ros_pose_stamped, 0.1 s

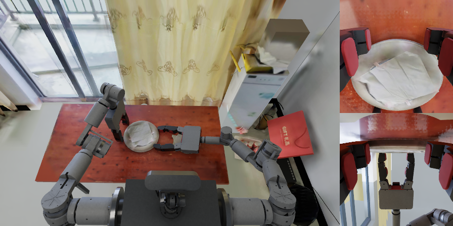R 521 73 26, 17 95 -25, -98 18 1, 106. L 562 312 28, -1 -4 -100, 97 -23 0, 106. Camera -126 23 1295, 56 -2 -83, 0 -100 2
right_pose: {position: {x: 0.5209, y: 0.0727, z: 0.0258}, orientation: {x: -0.505, y: 0.607, z: 0.396, w: 0.469}}
right_gripper: {position: 0.1060}
left_pose: {position: {x: 0.5622, y: 0.3122, z: 0.0276}, orientation: {x: 0.784, y: 0.620, z: -0.014, w: 0.014}}
left_gripper: {position: 0.1060}

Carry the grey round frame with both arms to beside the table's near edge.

right_pose: {position: {x: 0.5209, y: 0.0726, z: 0.0258}, orientation: {x: -0.504, y: 0.607, z: 0.398, w: 0.467}}
left_pose: {position: {x: 0.5622, y: 0.3079, z: 0.0263}, orientation: {x: 0.785, y: 0.619, z: -0.017, w: 0.017}}
